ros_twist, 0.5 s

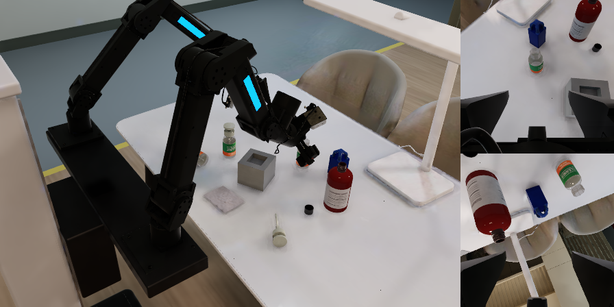R 465 -173 220, 81 10 -58, 14 92 37, 75. L 525 81 195, 38 -56 -74, -84 -54 -3, 79. Camera -269 -857 871, 47 67 -57, 82 -58 0

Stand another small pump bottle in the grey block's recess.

right_twist: {linear: {x: -0.024, y: 0.054, z: 0.050}, angular: {x: 0.30, y: 0.15, z: -0.20}}
right_gripper: {position: 0.068}
left_twist: {linear: {x: -0.073, y: 0.101, z: 0.001}, angular: {x: -0.02, y: 0.04, z: -0.25}}
left_gripper: {position: 0.084}
